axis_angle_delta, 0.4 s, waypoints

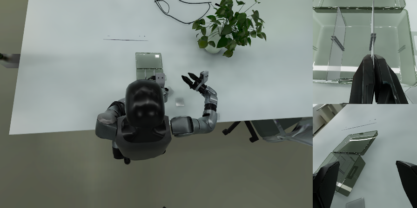R 311 -262 120, 74 64 -21, 47 -72 -50, 67. L 295 -94 58, 75 5 -66, 4 -100 -4, 1. Camera -70 53 926, 25 -16 -95, -4 -99 16

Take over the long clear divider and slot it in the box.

right position: 0.0 0.0 0.0; gripper: 6.8
left position: 0.1 0.0 -0.5; rotation: 0.27 -0.96 -0.02 0.4; gripper: 0.0
